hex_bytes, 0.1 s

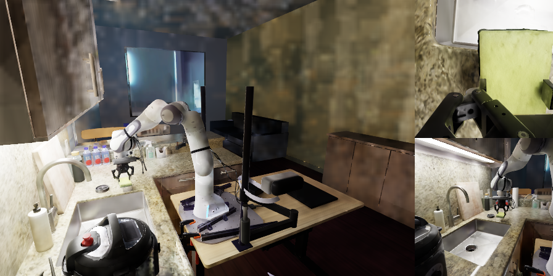R -554 612 1267, 7 99 -12, -86 -1 -52, 59. Camera 834, 0 24 97, 100 0 0

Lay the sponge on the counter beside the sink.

7767CA8228097FA7E1C73
